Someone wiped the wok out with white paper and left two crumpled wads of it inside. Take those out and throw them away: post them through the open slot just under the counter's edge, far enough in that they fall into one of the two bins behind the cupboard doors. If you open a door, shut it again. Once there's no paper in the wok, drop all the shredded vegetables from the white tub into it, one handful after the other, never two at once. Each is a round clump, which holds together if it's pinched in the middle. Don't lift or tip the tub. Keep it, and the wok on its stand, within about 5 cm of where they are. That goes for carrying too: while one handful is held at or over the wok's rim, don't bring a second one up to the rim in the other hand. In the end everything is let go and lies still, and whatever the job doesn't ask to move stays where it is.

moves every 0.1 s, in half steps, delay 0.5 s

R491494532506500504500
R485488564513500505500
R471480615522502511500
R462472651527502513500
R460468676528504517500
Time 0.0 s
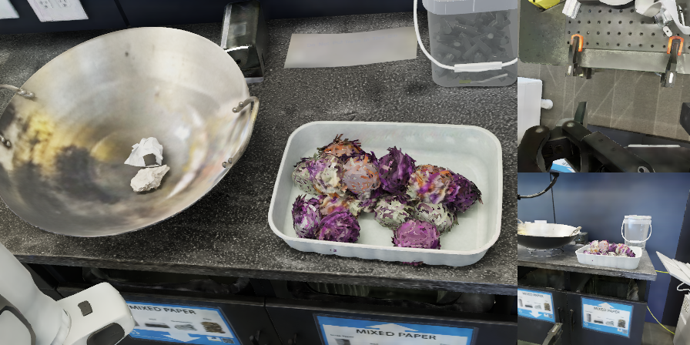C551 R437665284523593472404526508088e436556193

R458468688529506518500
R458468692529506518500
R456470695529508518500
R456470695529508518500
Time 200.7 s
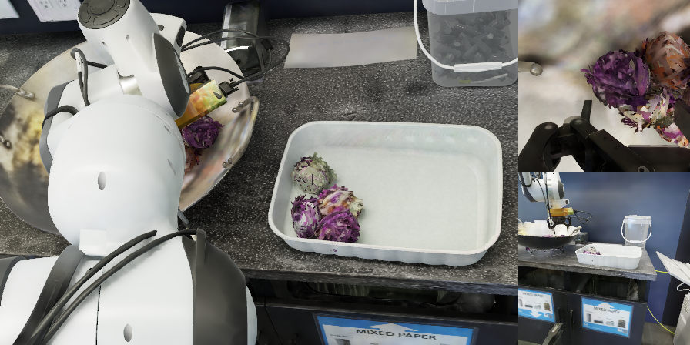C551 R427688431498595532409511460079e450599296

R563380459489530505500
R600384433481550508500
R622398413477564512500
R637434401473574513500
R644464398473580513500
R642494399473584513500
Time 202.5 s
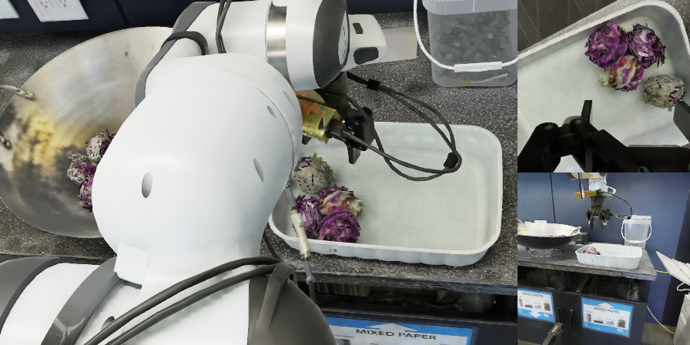C551 R491678392500600495420503560079e467580281

R492504527505502502500
R493506525
R495506519
R500506515
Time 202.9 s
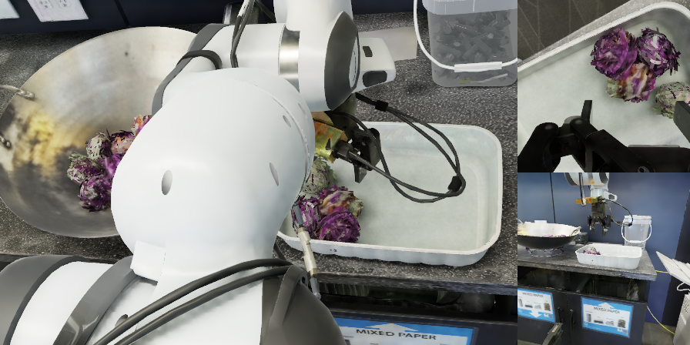C551 R491684390499600494422503562079e468581281

R503504512
R505502507
R503500503
hold
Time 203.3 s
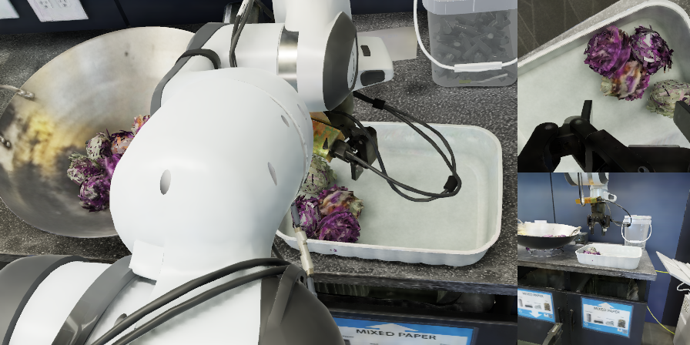C551 R490684391498600496422501563079e468581281

hold
R498498496
R498498494
R498498494
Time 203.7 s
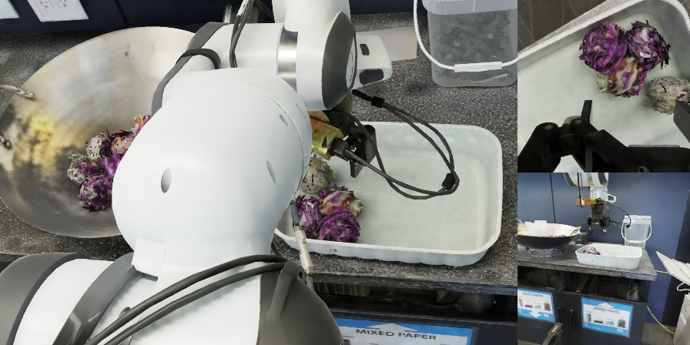C551 R490685393498600497422501563079e467583283

R498498494
R500498494
R500498494
R500498494
R500498494
R500498494
R500498496
R500498496
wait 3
R498532496505500502500
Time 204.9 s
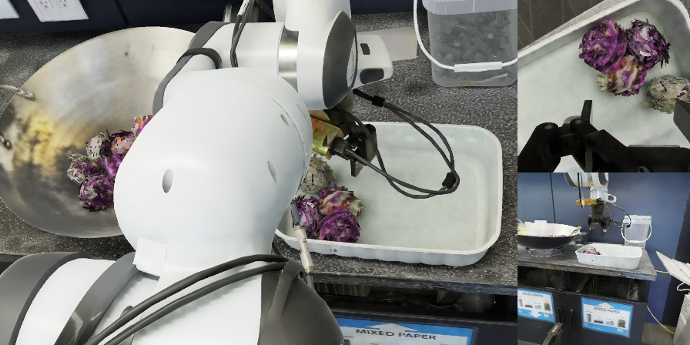C551 R490685394498600497422501563079e468583283

R498566496509500507500
R496606500515502509500
R496634502520502511500
R496634506516500508500
R495624509511498506500
R491600515509496505500
R491580521508496503500
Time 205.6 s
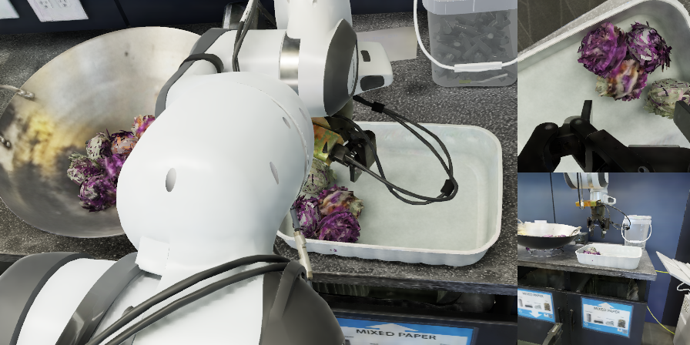C551 R490689393497600497423499564079e468584283

R496552521510496503500
R498530522509498501500
R500514522507498501500
R499506520506498500500
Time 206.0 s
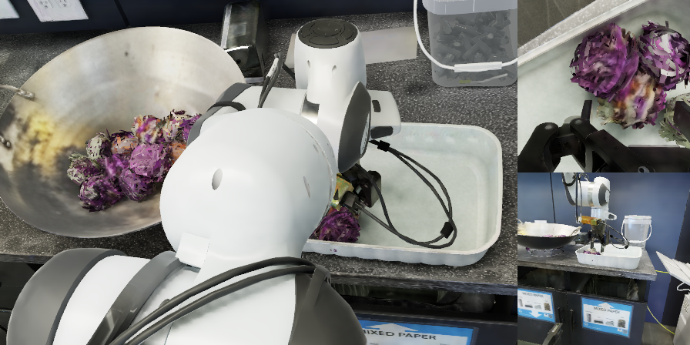C551 R489707391493600502424494565079e471588285

R499506520506498500500
R499506520506498500500
R499508518506496500460
R499508513504496500460
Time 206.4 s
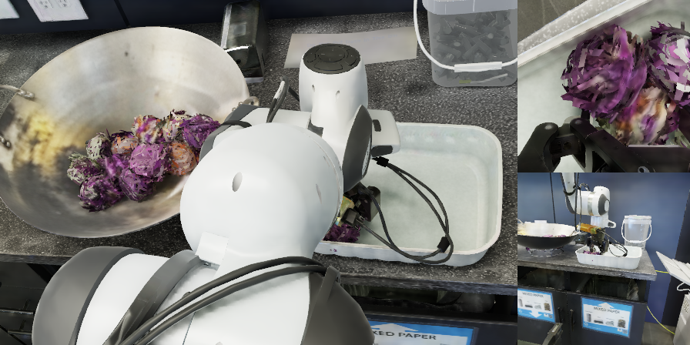C551 R488715391492600502424493565079e472591287

R499508509503498501460
R500504504501500502460
R501502502501500502460
R500502500500500500460
